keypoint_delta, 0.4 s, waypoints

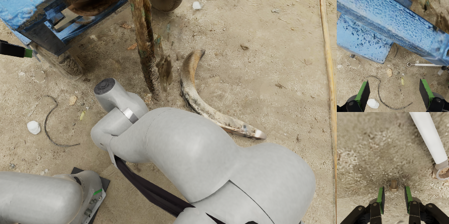R -136 813 178, 14 97 -19, 83 -1 56, 39. L -438 447 345, 15 88 46, 95 -1 -31, 88. Camera 838, 0 95 32, 100 0 0

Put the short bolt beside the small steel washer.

R498515501505501503497501498 L500500500504500499496500501
